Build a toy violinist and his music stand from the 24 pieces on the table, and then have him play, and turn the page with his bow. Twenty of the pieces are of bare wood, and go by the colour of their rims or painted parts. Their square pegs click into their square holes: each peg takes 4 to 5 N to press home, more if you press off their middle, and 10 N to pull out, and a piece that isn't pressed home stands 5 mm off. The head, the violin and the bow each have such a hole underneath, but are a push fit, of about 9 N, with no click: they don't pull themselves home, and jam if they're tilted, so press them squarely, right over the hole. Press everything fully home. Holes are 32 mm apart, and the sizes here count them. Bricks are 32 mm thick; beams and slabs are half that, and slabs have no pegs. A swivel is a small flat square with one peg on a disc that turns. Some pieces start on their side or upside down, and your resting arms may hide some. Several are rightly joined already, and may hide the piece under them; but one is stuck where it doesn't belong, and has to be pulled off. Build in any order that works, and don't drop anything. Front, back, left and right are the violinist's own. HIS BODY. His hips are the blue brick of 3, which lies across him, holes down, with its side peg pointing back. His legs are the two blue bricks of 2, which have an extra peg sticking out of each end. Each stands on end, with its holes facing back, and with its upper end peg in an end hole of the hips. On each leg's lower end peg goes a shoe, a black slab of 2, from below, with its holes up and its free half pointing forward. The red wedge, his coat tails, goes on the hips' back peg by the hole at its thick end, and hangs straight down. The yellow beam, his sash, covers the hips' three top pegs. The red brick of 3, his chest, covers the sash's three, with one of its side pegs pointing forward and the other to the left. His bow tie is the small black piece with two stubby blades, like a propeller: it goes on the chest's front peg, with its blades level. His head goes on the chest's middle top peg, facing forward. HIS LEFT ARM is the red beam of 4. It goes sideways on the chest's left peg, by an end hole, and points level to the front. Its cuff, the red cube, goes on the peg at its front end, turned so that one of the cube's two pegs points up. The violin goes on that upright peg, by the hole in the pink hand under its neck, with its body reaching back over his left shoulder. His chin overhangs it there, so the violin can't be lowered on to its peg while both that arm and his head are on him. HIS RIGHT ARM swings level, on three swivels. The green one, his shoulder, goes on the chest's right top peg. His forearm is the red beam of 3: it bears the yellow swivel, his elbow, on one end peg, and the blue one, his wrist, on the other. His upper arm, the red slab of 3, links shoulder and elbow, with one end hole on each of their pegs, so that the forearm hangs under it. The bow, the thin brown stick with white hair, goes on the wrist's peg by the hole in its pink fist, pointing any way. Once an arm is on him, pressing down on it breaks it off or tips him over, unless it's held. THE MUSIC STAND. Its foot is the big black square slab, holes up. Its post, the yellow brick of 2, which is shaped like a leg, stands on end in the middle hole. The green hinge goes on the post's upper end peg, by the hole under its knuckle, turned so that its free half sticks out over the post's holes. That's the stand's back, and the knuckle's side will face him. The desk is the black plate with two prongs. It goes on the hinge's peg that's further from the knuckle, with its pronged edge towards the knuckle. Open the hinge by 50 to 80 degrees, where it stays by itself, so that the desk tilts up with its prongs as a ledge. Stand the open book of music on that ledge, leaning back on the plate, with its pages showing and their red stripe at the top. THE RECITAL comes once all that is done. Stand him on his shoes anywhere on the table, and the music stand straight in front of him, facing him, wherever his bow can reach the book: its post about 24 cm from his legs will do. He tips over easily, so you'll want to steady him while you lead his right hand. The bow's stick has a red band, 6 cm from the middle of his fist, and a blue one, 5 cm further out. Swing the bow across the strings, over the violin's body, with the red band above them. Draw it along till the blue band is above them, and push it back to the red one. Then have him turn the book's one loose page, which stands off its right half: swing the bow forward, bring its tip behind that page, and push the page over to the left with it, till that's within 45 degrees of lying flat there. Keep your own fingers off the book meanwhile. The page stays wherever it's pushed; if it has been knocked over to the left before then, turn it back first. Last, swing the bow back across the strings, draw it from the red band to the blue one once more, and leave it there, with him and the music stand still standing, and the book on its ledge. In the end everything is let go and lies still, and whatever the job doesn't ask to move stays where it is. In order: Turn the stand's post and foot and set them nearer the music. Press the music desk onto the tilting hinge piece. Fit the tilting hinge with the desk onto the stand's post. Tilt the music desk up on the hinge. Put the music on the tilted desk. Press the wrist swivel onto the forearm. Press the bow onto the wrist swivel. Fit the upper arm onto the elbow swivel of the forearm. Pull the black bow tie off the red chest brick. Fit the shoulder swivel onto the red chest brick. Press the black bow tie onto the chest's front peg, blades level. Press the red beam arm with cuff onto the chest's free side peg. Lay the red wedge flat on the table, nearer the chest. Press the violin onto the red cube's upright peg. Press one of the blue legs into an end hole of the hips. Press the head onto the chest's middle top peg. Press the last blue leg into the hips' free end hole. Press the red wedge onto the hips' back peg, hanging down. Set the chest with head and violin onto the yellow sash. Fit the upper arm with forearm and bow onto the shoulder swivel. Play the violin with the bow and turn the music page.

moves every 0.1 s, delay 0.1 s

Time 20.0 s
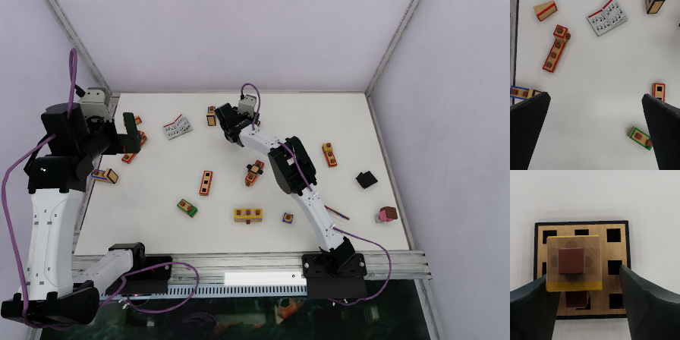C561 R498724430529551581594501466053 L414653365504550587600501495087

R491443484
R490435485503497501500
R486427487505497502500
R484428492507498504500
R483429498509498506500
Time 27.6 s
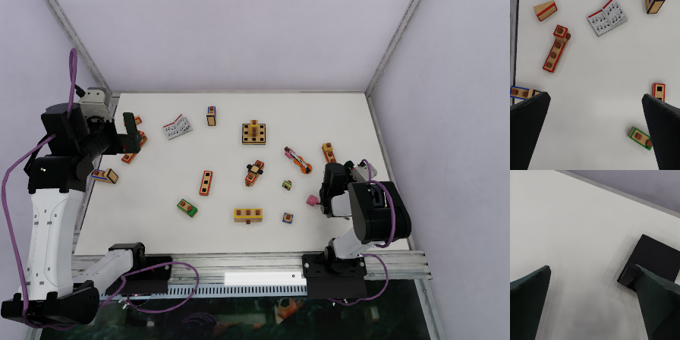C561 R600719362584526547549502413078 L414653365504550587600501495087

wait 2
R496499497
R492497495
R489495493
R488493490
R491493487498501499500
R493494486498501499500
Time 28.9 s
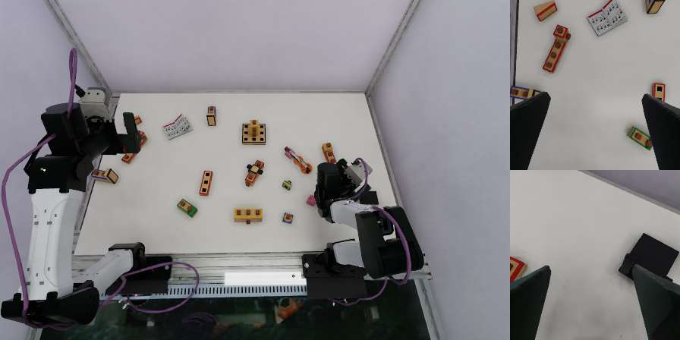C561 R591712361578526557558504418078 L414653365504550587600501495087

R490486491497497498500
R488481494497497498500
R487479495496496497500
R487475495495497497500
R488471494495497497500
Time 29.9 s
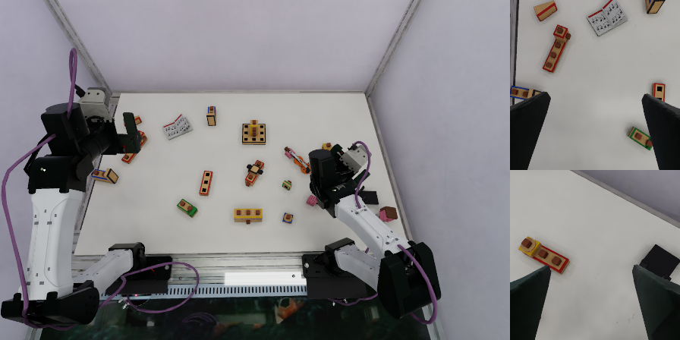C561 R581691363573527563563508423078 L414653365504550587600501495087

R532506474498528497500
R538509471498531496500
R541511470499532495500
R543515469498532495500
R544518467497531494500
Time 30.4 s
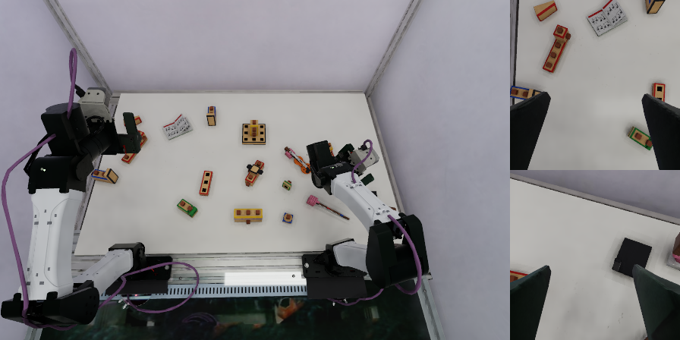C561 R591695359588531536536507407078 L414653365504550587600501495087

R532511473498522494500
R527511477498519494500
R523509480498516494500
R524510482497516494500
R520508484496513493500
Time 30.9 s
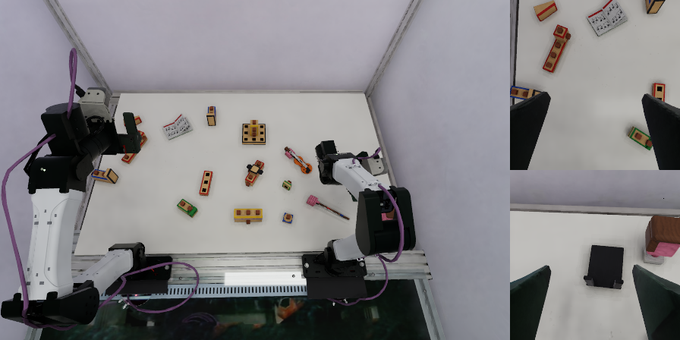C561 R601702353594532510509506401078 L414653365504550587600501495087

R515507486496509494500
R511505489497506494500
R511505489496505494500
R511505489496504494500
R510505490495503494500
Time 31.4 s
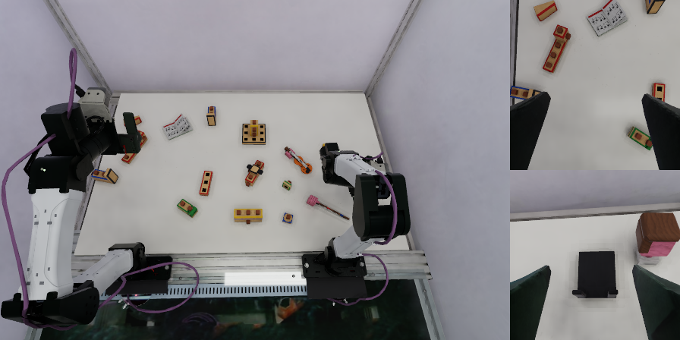C561 R605707350595532500498506400078 L414653365504550587600501495087

R509505490496503494500
R509507490496503494500
R509507489495503494500
R508504489495502494500
R507501489495502494500
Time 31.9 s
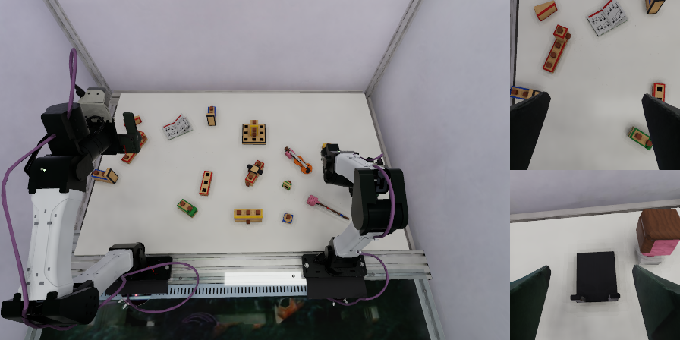C561 R606710350595532497495506400078 L414653365504550587600501495087

R506499489495501494500
R506499489495501494500
R506498488494500494500
R505498489494500495500
R504499490494500496500
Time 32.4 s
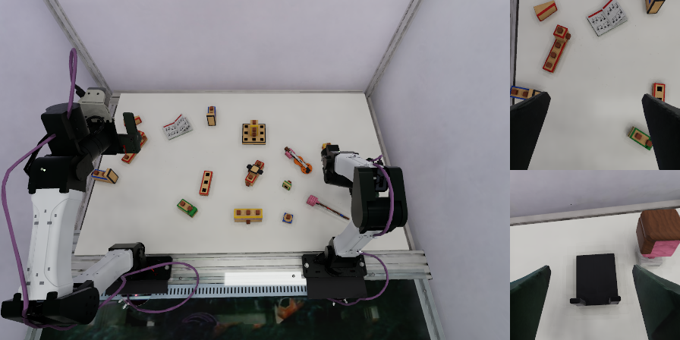C561 R607710350595530497494506400078 L414653365504550587600501495087

R503499493496500498500
R501500496
R500500498
hold
hold
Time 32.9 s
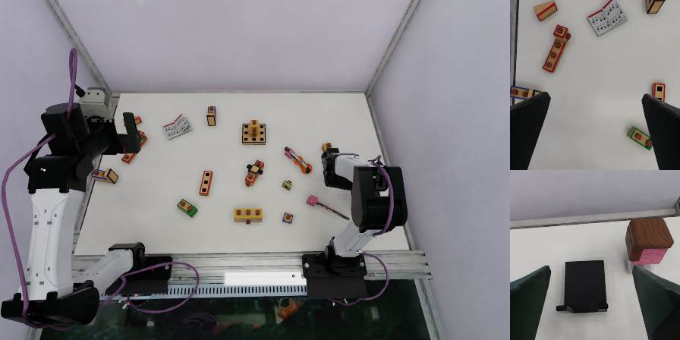C561 R608710347596527495494502400078 L414653365504550587600501495087

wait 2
R498505503
R496510506501498501500
R495514507
R494518508501497501500
R494519508501497500500
R494520509501496500500
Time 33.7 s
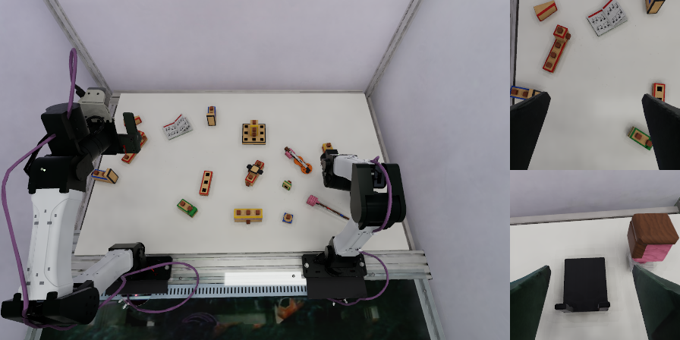C561 R608713348596527495495501400078 L414653365504550587600501495087

R496519508501497500500
R497518507
R499517506
R500518505
R500513505
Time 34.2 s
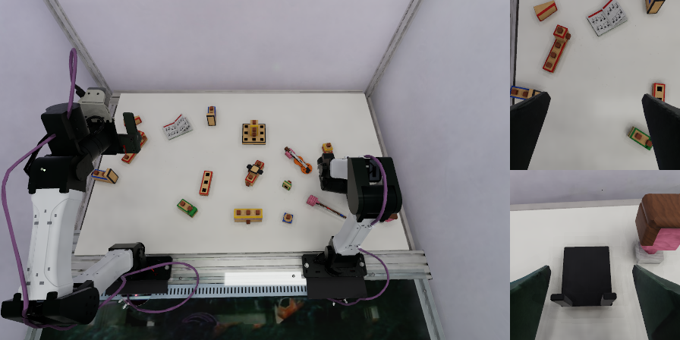C561 R607719349596527497497500400078 L414653365504550587600501495087

R500512505
R500510506
R500511504
R500512503
R500512503
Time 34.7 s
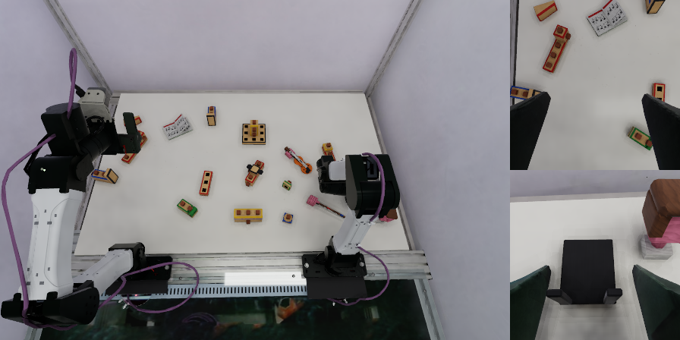C561 R607723349596527498498501400078 L414653365504550587600501495087

R500512503
R500510503
R500506503
R500504503
R500502503
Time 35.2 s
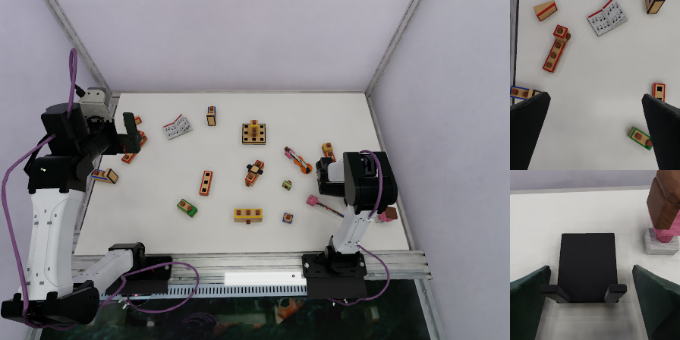C561 R607726349596527498498501400078 L414653365504550587600501495087

R500502502
R500502502
R500502501
hold
hold
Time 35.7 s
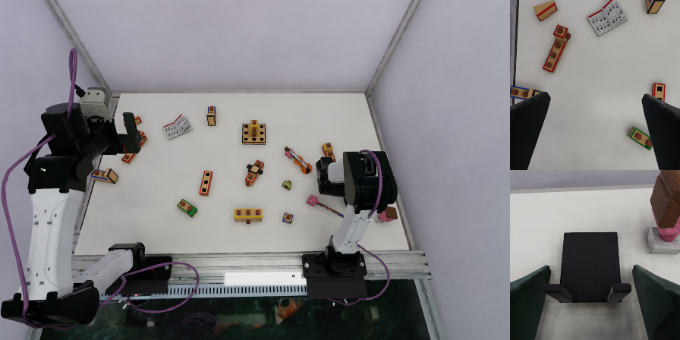C561 R607726350596527499498502400078 L414653365504550587600501495087

hold
hold
hold
hold
R500500500500501501460
R500500500500501501460
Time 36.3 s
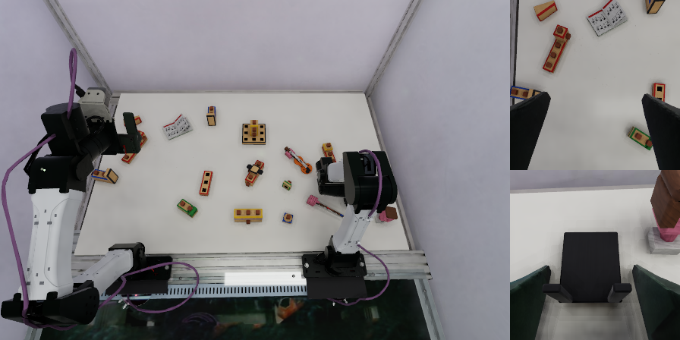C561 R607727350596527499499502400073 L414653365504550587600501495087

R500500500500501501460
R500500500500501501460
R500495501500501501460
R499490501501501501460
R499484502
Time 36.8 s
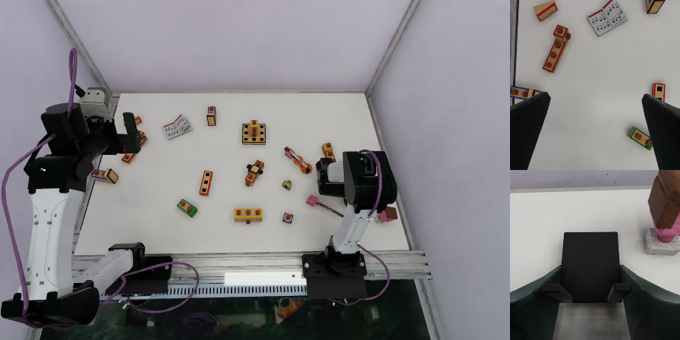C561 R607726349596526498498500400052 L414653365504550587600501495087

R499478504503501501490
R499473505504500501490
R499470506505500501490
R495470507505496501490
R490470509504492502490
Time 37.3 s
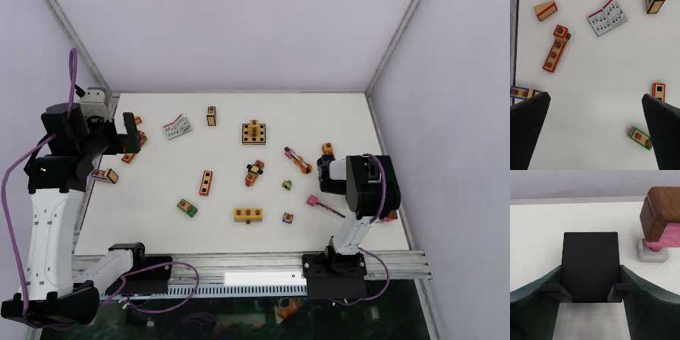C561 R607720349596526498498500400052 L414653365504550587600501495087

R479469514505485503490
R469469517504479503490
R461474517504476504490
R458478518503476504490
R465485515502481504490
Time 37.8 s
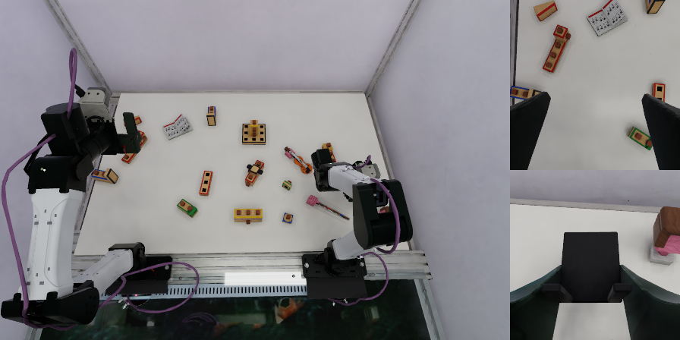C561 R598708354595526519518507402052 L414653365504550587600501495087

R463489513501481504490
R461491512501481505490
R460492511501481505490
R458491510502481505490
R457492510501480505490
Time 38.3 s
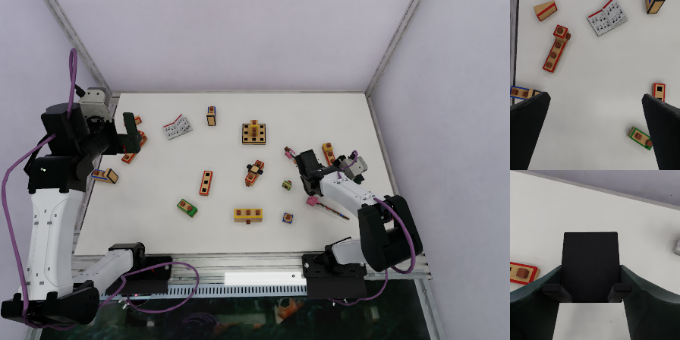C561 R584702359587526542541509409052 L414653365504550587600501495087

R458492509501481505490
R456492509501481505490
R453491509502480505490
R454492510502481505490
R451490510503480506490
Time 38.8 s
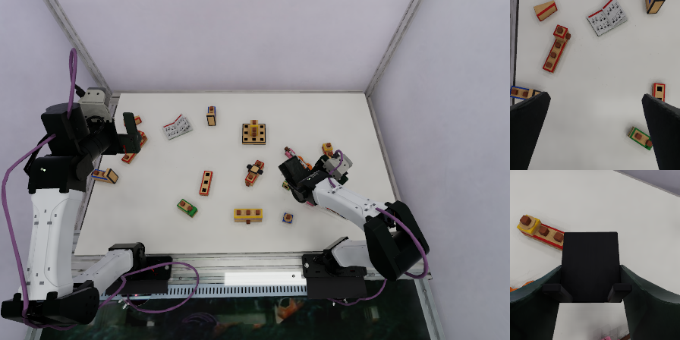C561 R570699361575526561561508421052 L414653365504550587600501495087

R450490510503480506490
R450490510503481506490
R447490510503480506490
R446490509503479507490
R446490509503480507490
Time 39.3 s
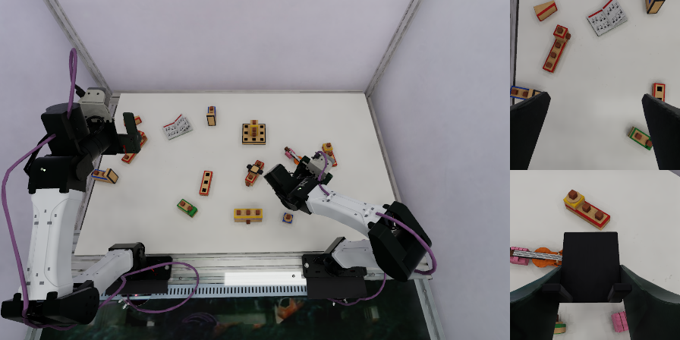C561 R554697362559526577578508437052 L414653365504550587600501495087

R444490508502479507490
R443491506502478506490
R444492506502479506490
R442493505502478505490
R441496504501477505490
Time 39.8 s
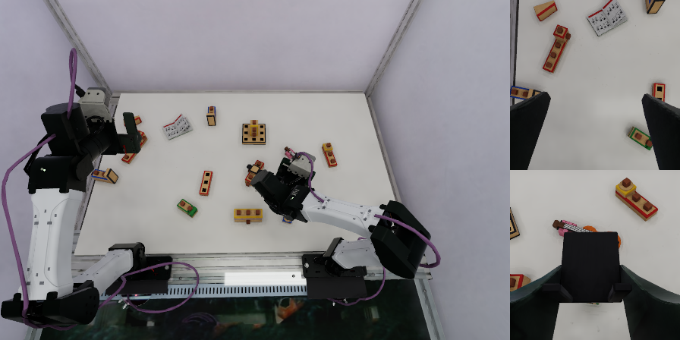C561 R537695363540525588590510457052 L414653365504550587600501495087

R443497502501478504490
R441498500501477504490
R441499499501476504490
R442499499501476504490
R441499498501476504490
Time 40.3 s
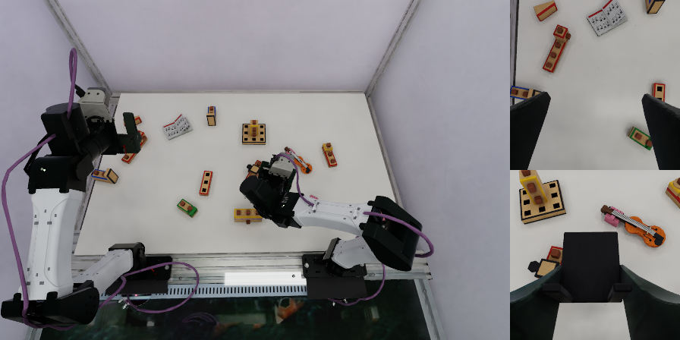C561 R520695363519524595597508478052 L414653365504550587600501495087

R439498496501475504490
R440497495501475504490
R438496494501475505490
R436494494502474505490
R437492494502475506490
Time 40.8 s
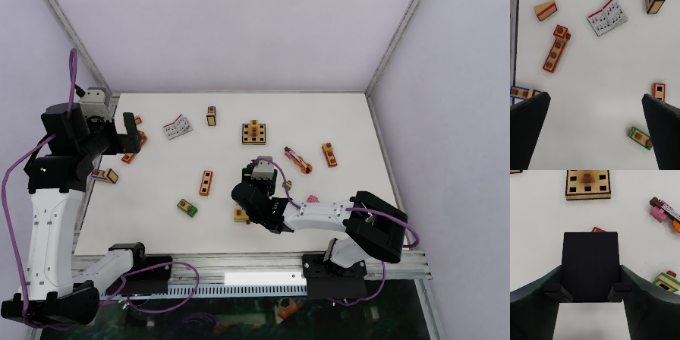C561 R504699361498526597600504501052 L414653365504550587600501495087

R434489492502474507490
R431485492503473508490
R432483491503474509490
R431485490503473508490
R431486488502473508490
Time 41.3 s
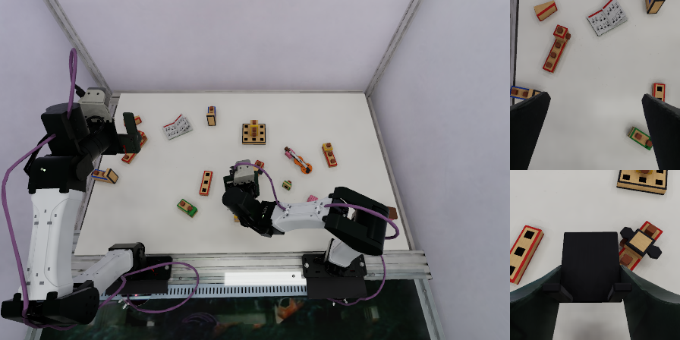C561 R488703358477528593597500524052 L414653365504550587600501495087

R433484488503474509490
R432485486503473509490
R431486484503472509490
R435485484503473509490
R434485482503472509490
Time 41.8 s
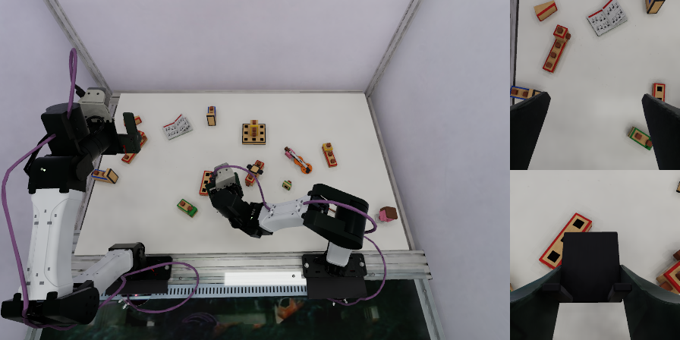C561 R472708355457531585589499545052 L414653365504550587600501495087

R434485481503471509490
R437483481503473509490
R439485481503472509490
R444484481503473509490
R447483483503475509490
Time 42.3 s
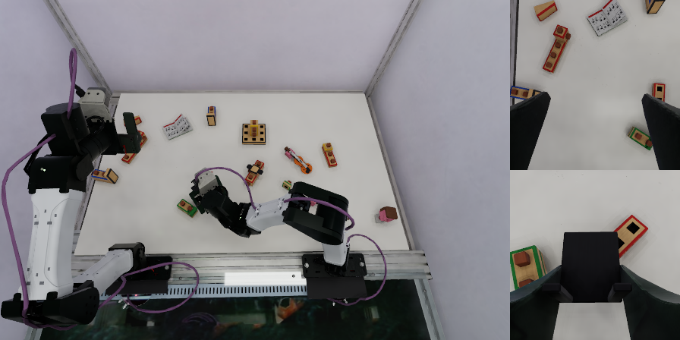C561 R457713351440534572576498565052 L414653365504550587600501495087

R454480485503479510490
R460479486503482510490
R464479487503484511490
R466479488503485511490
R468479489503486511490
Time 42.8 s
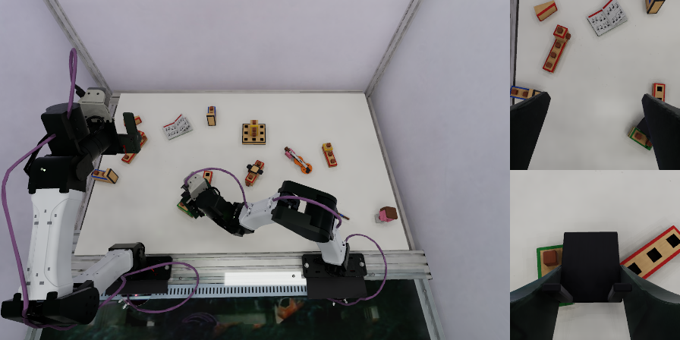C561 R449717348430536562566498575052 L414653365504550587600501495087

R470480489503487511490
R472481489503488510490
R473482489503488510490
R474484489503488509490
R476484489502489508490
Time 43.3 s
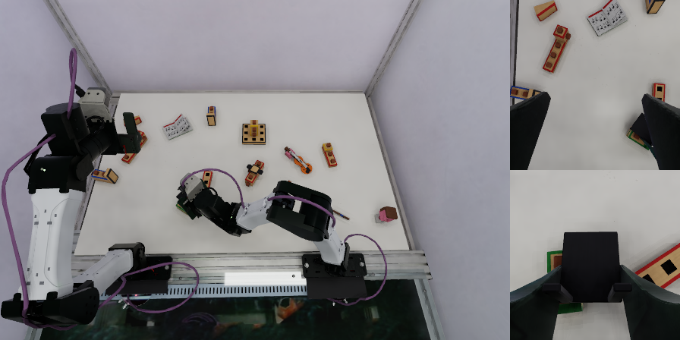C561 R446717348426534558562499579052 L414653365504550587600501495087

R479484489502490508490
R481484489502491507490
R482484489502491507490
R482484489502491507490
R482484490502491507490
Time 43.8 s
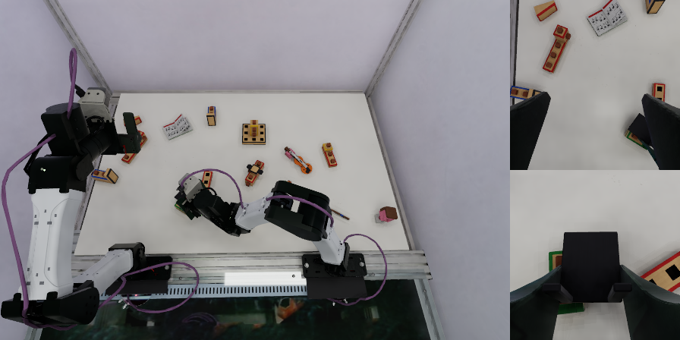C561 R444717347425533557560499580052 L414653365504550587600501495087

R483484490502492507490
R486485492502494506490
R490485496501496505490
R494488500501499504490
R498491503501500503490
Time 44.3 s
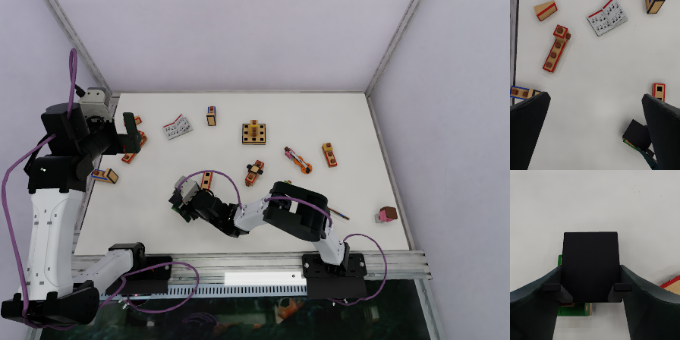C561 R440715344419530551554501584052 L414653365504550587600501495087

R501495503
R502497503
R503499503
R503500502
R502500501
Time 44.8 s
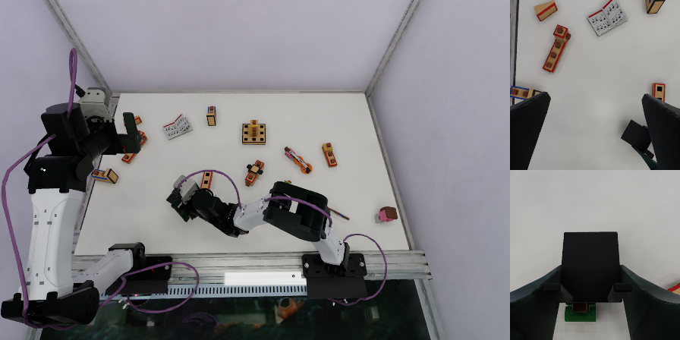C561 R439714344418528551553501585052 L414653365504550587600501495087

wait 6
R498500499
R495501499
R492501499499501499490
R490501501
R489502500
R492507500
R496513499499502497490
R498516500498502496490
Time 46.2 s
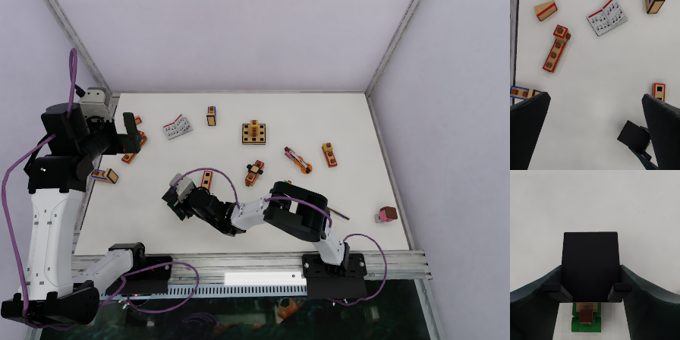C561 R436711344418526551553502585052 L414653365504550587600501495087

R499516501498502496490
R499514501499502497490
R498512501499502498490
R498512501499502498490
R498510500
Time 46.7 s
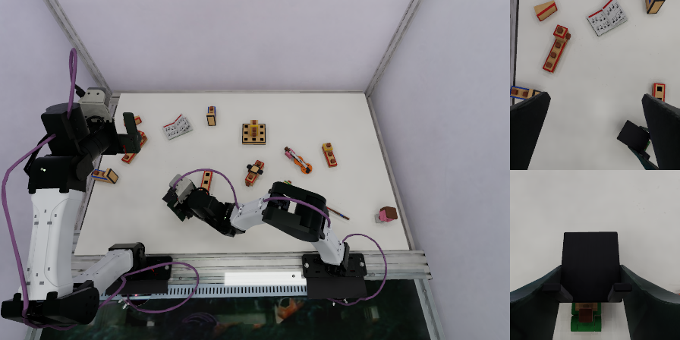C561 R436713344419527551553501585052 L414653365504550587600501495087

R499505500
hold
hold
hold
hold
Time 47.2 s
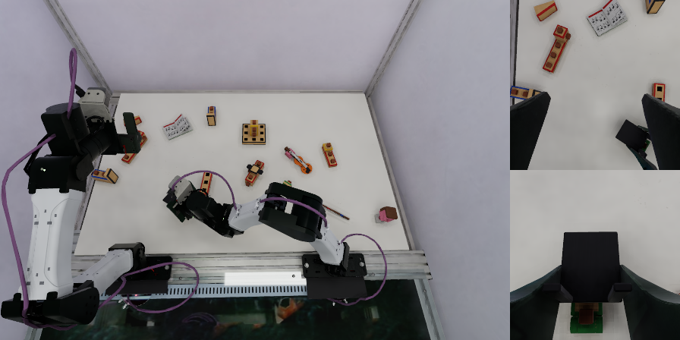C561 R436715344419529552554501584052 L414653365504550587600501495087

hold
R500499499
R499498497
R499498497
R499499498
R499499499
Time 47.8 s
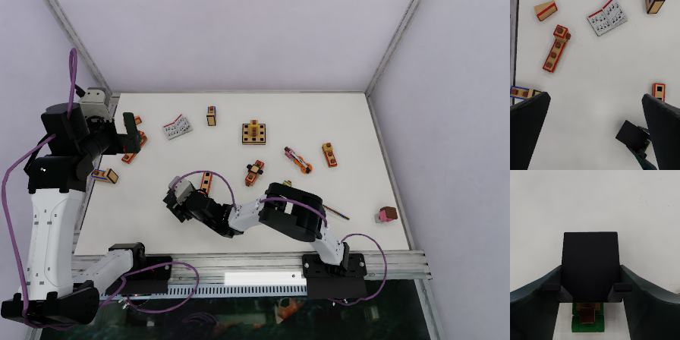C561 R436715344420529552554501584052 L414653365504550587600501495087

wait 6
R499500499
R498501499
R498501499
R498502499
R499503500
R499503500
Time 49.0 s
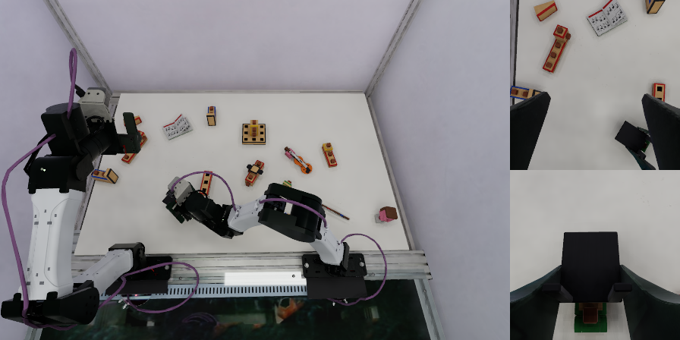C561 R436715343420529552554501584052 L414653365504550587600501495087

R499503500
R500503500
R500504500
R500504500
R500504500
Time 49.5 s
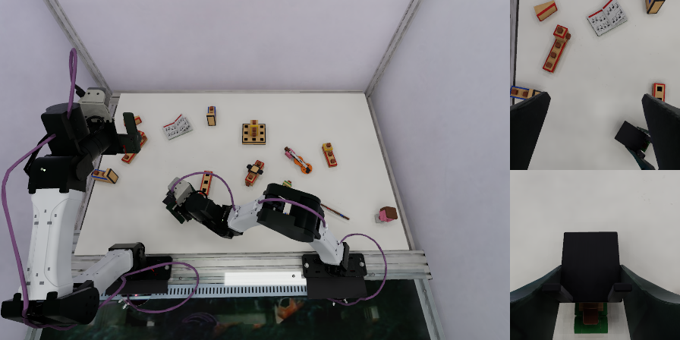C561 R436716343420529552554501584052 L414653365504550587600501495087

R500504500
R500503500
R500502500
R500502500
R500502500
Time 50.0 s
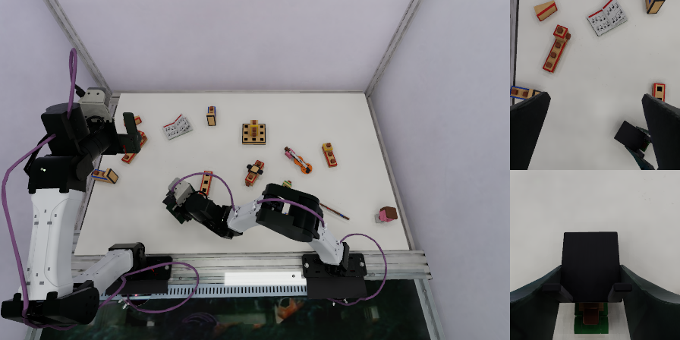C561 R435717343420529552554501584052 L414653365504550587600501495087

R500502500
R501502500
R501502499
R501502499
R501502499
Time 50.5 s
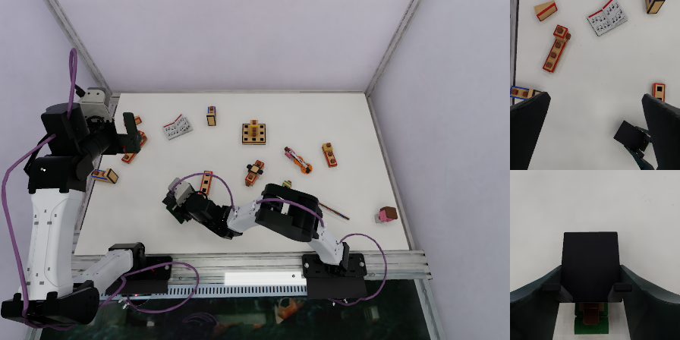C561 R435717343419528552554501584052 L414653365504550587600501495087

R502502499
R502502499
R502502500
R501502499
R501505500
R501508500
R505519498498500496490
R511530496497500491490
R516542494495499486490
R521552493494499482490
R527562491493499479490
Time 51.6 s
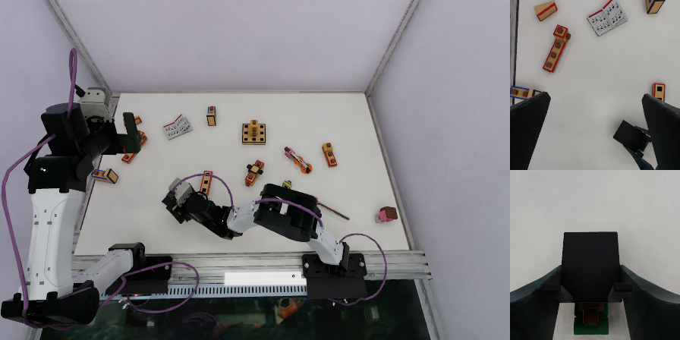C561 R435717344419527552555502584052 L414653365504550587600501495087

R533571489491499475490
R532568489492499475490
R531565489492499476490
R531565489492499476490
R531565489492499476490
R531565489492499476490
R531565489492499476490
R531565489492499476490
R531565489492499476490
R531565489492499476490
R531565489492499476490
R531565489492499476490
R531565489492499476490
R531565489492499476490
R500500500500500500490
hold
R501503500
R502504500
R501504500499500498524
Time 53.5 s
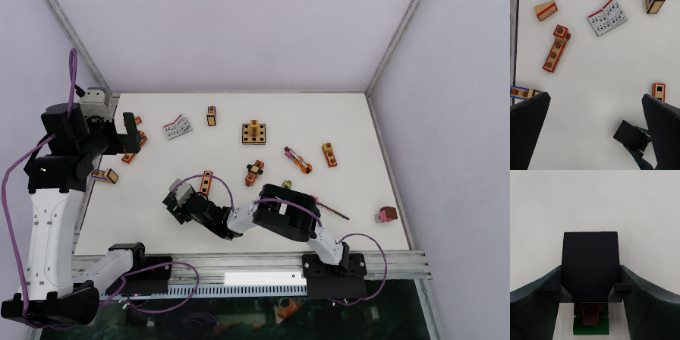C561 R435718343419527552555502584052 L414653365504550587600501495087

R502504500499500498524
R502504500499500498523
R501504500
R501504500
R501503500
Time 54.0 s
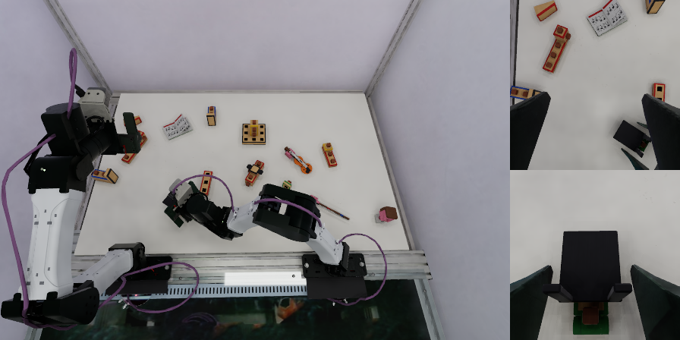C561 R435718343419528552555501584074 L414653365504550587600501495087

R505503497
R510503493
R515506490
R518504487
R510493491501500505500
